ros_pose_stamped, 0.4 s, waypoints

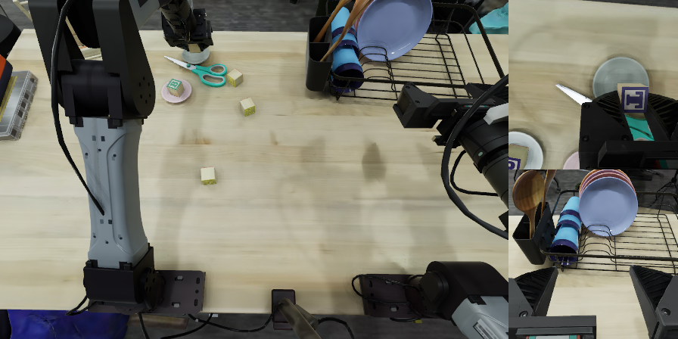R 309 -244 221, 97 1 -25, 1 -100 0, 92. L 605 227 49, 47 2 -88, 6 -100 1, 29. Camera 20 56 526, 41 1 -91, 2 -100 0
right_pose: {position: {x: 0.3086, y: -0.2442, z: 0.2212}, orientation: {x: -0.792, y: -0.004, z: -0.610, w: 0.005}}
right_gripper: {position: 0.0924}
left_pose: {position: {x: 0.6047, y: 0.2271, z: 0.0489}, orientation: {x: -0.970, y: -0.028, z: -0.240, w: 0.004}}
left_gripper: {position: 0.0286}

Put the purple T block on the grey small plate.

right_pose: {position: {x: 0.3087, y: -0.2442, z: 0.2215}, orientation: {x: -0.792, y: -0.004, z: -0.611, w: 0.005}}
left_pose: {position: {x: 0.6049, y: 0.2294, z: 0.0488}, orientation: {x: -0.971, y: -0.029, z: -0.239, w: 0.002}}
left_gripper: {position: 0.0217}
